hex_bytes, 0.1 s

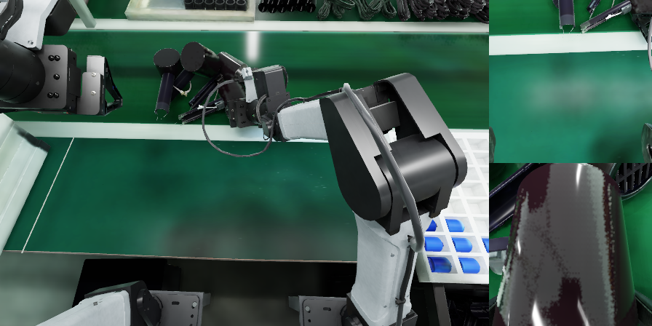R -20 535 439, -46 62 63, 88 24 41, 74. L -232 258 231, 2 89 45, 100 0 -4, 98. Camera 571, -1 89 45, 100 1 0

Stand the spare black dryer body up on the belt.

8367EA7B47F57E180BA8E800800800800800800000
